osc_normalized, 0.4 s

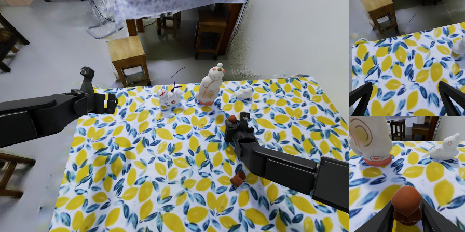R 536 -218 33, 91 6 -42, 7 -100 0, 36. L 551 287 161, 66 -10 -74, -15 -99 1, 96. Base. Camera 217 26 622, 50 0 -86, 1 -100 0

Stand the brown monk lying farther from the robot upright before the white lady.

[0.000, -0.005, -0.024, -0.008, 0.002, -0.001, 1.00, 0.000, 0.000, 0.000, 0.000, 0.000, 0.000, -0.94, 0.000, 0.000, 0.000]
